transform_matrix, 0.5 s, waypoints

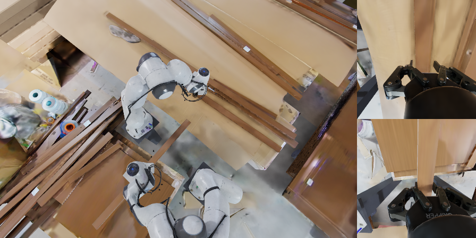R -249 53 379, -3 -5 -100, -1 100 -5, 49. L 472 155 357, 1 -1 -100, 100 2 1, 71. Camera -43 -77 1602, 19 16 -97, 66 -75 0
right matrix: -0.999 -0.011 -0.034 -0.249 -0.009 0.999 -0.050 0.053 0.035 -0.049 -0.998 0.379; gripper: 0.049
left matrix: -0.023 1.000 0.010 0.472 1.000 0.023 -0.006 0.155 -0.006 0.010 -1.000 0.357; gripper: 0.071

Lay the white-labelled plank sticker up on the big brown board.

right matrix: -1.000 -0.025 -0.001 -0.370 -0.025 1.000 -0.004 0.095 0.001 -0.004 -1.000 0.276; gripper: 0.009
left matrix: -0.064 0.998 -0.001 0.480 0.998 0.064 0.000 -0.003 0.000 -0.001 -1.000 0.413; gripper: 0.072
